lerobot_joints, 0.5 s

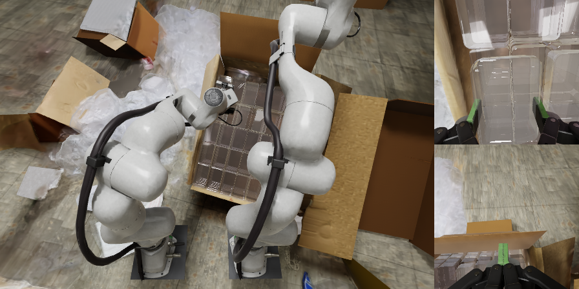R joints -11 -1 -7 -75 2 123 1, 654 -420 919, 73 -19 -66, -27 -96 -2, 0. L joints 8 -1 -37 -128 24 158 -30, 573 -81 499, 54 -11 -83, -27 -96 -5, 73. Camera -196 -41 1380, 54 -2 -84, 0 -100 2
{"right_j1.pos": -10.9, "right_j2.pos": -0.6, "right_j3.pos": -6.9, "right_j4.pos": -75.0, "right_j5.pos": 2.3, "right_j6.pos": 123.0, "right_j7.pos": 0.5, "right_grip.pos": 0, "left_j1.pos": 8.4, "left_j2.pos": -1.3, "left_j3.pos": -37.0, "left_j4.pos": -127.8, "left_j5.pos": 23.8, "left_j6.pos": 157.6, "left_j7.pos": -30.1, "left_grip.pos": 81}

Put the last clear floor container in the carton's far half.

{"right_j1.pos": -10.9, "right_j2.pos": -0.6, "right_j3.pos": -6.9, "right_j4.pos": -75.0, "right_j5.pos": 2.3, "right_j6.pos": 123.0, "right_j7.pos": 0.5, "right_grip.pos": 0, "left_j1.pos": 8.6, "left_j2.pos": 5.8, "left_j3.pos": -36.6, "left_j4.pos": -124.1, "left_j5.pos": 33.5, "left_j6.pos": 160.3, "left_j7.pos": -37.1, "left_grip.pos": 50}
